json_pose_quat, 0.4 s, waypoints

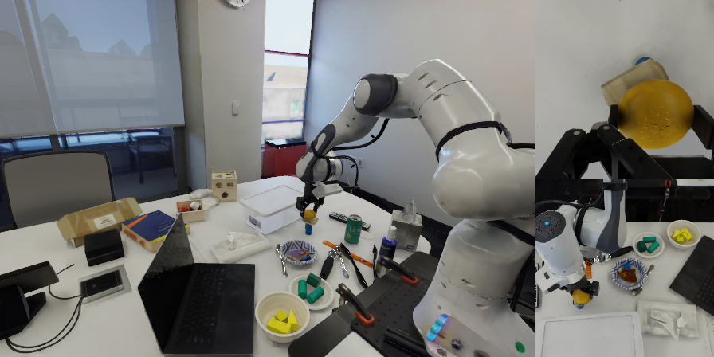R 640 -247 97, 8 -2 -100, 15 99 -1, 70. Camera -69 565 673, 73 -58 -36, -61 -79 3
{"arm": {"position": [0.640, -0.247, 0.097], "rotation": [0.041, 0.077, 0.996, -0.008], "gripper": 0.070}}

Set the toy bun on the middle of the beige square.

{"arm": {"position": [0.640, -0.257, 0.082], "rotation": [0.032, 0.072, 0.997, -0.010], "gripper": 0.030}}
